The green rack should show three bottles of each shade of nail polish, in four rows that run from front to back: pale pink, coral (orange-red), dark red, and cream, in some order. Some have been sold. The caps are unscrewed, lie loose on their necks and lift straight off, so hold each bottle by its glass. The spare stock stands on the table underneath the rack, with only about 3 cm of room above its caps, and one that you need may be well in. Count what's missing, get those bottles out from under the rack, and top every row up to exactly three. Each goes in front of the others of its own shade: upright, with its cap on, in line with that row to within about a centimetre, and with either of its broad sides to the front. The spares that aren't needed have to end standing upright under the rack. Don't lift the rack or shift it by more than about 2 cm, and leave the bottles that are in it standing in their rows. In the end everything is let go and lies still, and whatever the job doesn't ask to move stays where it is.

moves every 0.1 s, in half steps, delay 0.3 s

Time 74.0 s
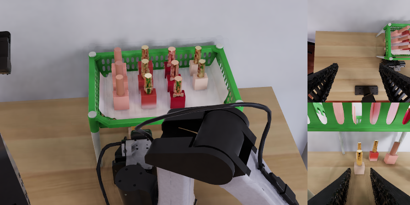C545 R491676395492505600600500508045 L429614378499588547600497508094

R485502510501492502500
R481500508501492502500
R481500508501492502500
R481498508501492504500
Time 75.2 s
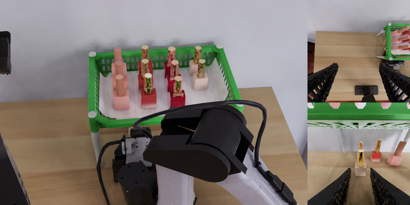C545 R489677397489505599599500511045 L429614378499588547600497508094

hold
R503506505494502498507
R502512507490502497507
R504514509488502499500
R499502512493500502500
R499494512495500503500
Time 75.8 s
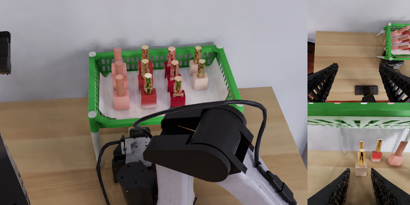C545 R489678397489506599599499511050 L429614378499588547600497508094

R501492513499500502500
R501492511
R501492511
R502492509
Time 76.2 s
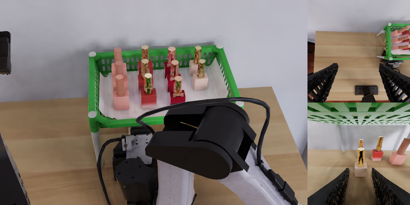C545 R490679399489508599599501511051 L429614378499588547600497508094

R502492507
R500492506
R500492506
R501492504
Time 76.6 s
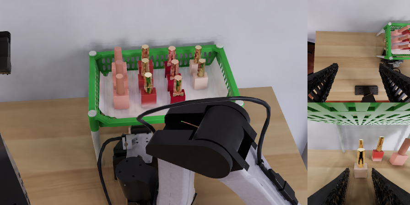C545 R489679399489509599599501511051 L429614378499588547600497508094

R501492502
R499492502
R499492502
R499494502
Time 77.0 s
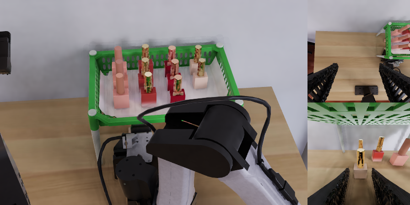C545 R490679400489509599599501511051 L429614378499588547600497508094

R500492500
R500494500
R500494500
R498494499
R498494499
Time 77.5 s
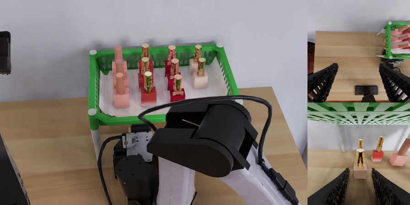C545 R490679400489509599599500511051 L429614378499588547600497508094

R500494500
R500494500
R498496499
hold
hold
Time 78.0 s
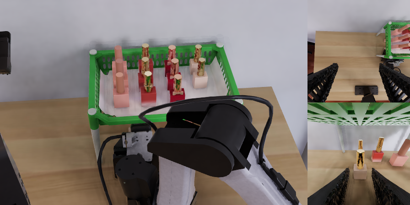C545 R490678400489509599599500511051 L429614378499588547600497508094

hold
R500500500500500500471
R500500500500500500471
R500500500500500500485
R500500500500500500494
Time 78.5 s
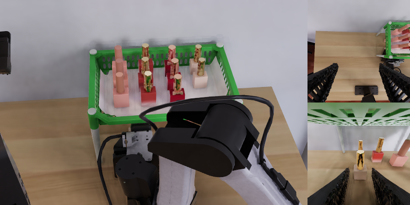C545 R490678400489509599599501511045 L429614378499588547600497508094

R500500500500500500494
R500498500500500500495
R511504489501504496505
R522510479500508494500
R525508467499508496500
R529506460499510496500
R529502435499510498500
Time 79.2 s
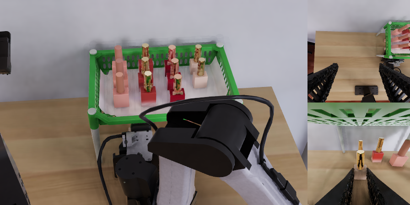C545 R490678400490509599599500510029 L429614378499588547600497508094

R528498418501510498500
R526494403501506502500
R526492403503504505500
R526496424501504504500
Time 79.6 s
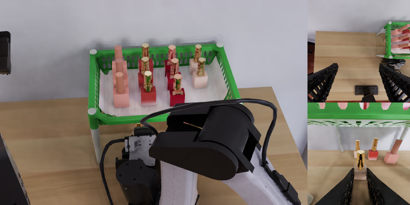C545 R492677393492508599600501508029 L429614378499588547600497508094

R524500434501498504500
R522502442499492502500
R520508441501488498500
R514506454500490500500
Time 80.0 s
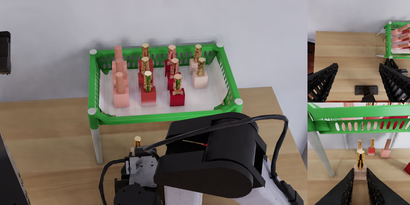C545 R492674382489507599599503510029 L429614378499588547600497508094

R512510462501492498500
R514512469499494496500
R514516469500494494500
R514518469500494494500
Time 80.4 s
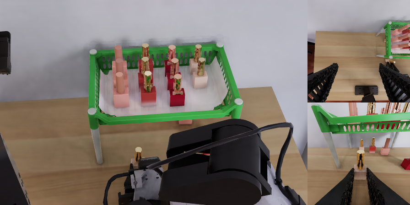C545 R492674375483507598598504517029 L429614378499588547600497508094

R514518471500494494500
R515520475500496494500
R512524485498496491500
R509528490498496491500
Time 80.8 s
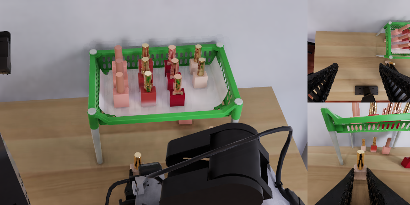C545 R492674371479507597598504521029 L429614378499588547600497508094

R511528490498498491500
R511528490498498491500
R511530490499498489500
R511530490499498489500
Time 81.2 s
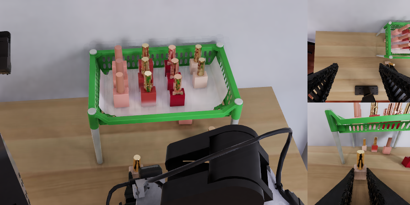C545 R492674370477507597597505522029 L429614378499588547600497508094

R511530490499498489500
R510526492499498489500
R508518492498498493500
R505510495
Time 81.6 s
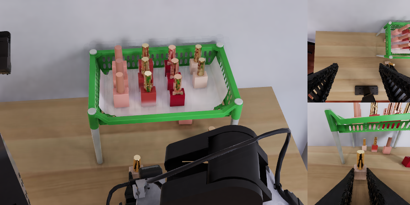C545 R492675370477507597597504522029 L429614378499588547600497508094

R503506497
R502506499
R502504501
R502504501
